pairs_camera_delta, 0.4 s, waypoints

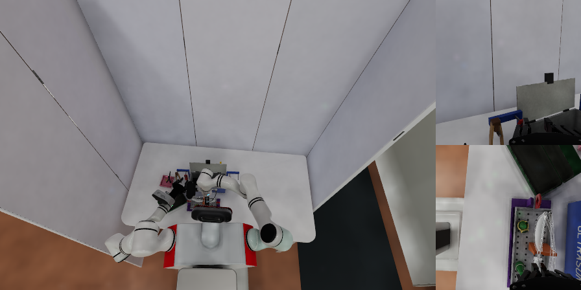R -62 331 1412, -1 54 84, -2 -84 54, 4. L -198 211 1404, 46 -64 62, 88 40 -24, 28. Camera 1447, 1 -54 -84

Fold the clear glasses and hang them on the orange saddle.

R: position x=-1 y=+3 z=+9 rotation rx=+0.1 ry=+0.0 rz=+0.1 grip=-4 | L: position x=+0 y=+0 z=+0 grip=+1
